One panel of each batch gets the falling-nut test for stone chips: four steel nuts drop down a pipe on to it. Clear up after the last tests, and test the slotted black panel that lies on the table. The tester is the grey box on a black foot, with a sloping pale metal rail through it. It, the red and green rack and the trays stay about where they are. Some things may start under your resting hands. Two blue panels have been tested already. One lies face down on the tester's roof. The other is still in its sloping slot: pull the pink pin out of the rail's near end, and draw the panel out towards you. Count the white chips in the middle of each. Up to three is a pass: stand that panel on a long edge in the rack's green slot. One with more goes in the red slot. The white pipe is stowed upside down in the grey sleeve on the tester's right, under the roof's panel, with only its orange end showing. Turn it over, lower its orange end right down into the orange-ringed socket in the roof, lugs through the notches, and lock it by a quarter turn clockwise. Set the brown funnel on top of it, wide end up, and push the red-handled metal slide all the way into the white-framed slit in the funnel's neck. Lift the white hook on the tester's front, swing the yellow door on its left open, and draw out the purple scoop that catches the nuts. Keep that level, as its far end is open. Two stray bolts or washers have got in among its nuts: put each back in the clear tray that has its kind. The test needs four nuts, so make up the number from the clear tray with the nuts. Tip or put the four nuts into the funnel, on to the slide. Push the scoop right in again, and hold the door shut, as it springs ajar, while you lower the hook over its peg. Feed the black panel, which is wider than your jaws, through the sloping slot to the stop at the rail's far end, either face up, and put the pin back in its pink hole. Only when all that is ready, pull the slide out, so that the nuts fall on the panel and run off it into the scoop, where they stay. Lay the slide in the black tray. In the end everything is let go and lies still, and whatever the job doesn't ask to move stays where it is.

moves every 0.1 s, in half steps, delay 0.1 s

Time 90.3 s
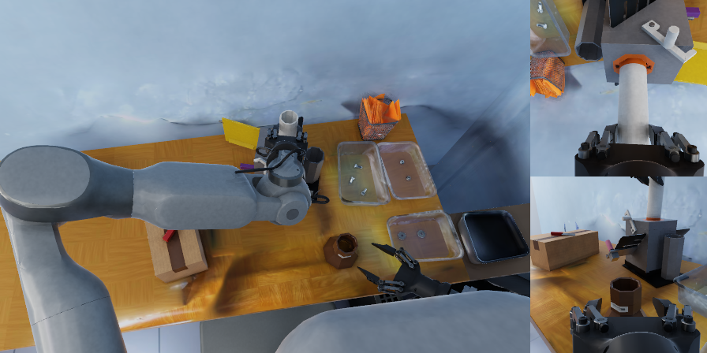C563 R559719305423528557559500581075e626651182 L510677372510552585401502510044e421604297

L500510500
L500512500
L500500500
hold
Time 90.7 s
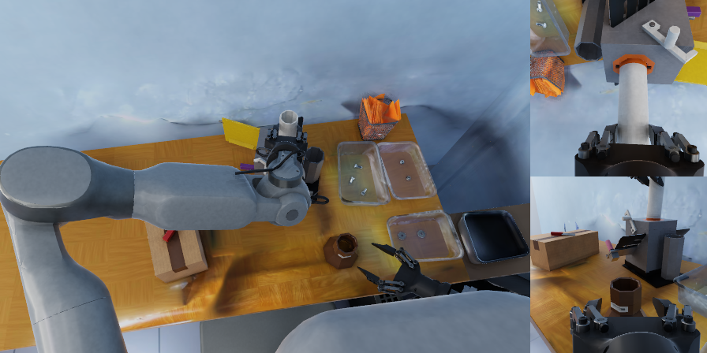C563 R559719305423528557559500581075e626651182 L510677372510551585401502510044e421605297

hold
hold
hold
L502502500500510500490
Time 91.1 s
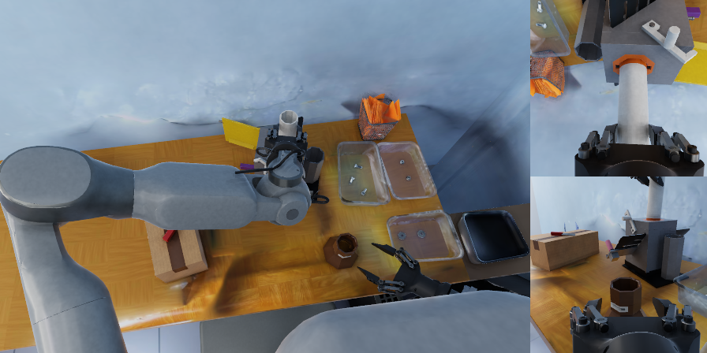C563 R559719305423528557559500581075e626651182 L509677372510552585401502510044e420604297

L502502500500520500490
L502500498500530500490
L502500496500534500490
L502500496500536500490
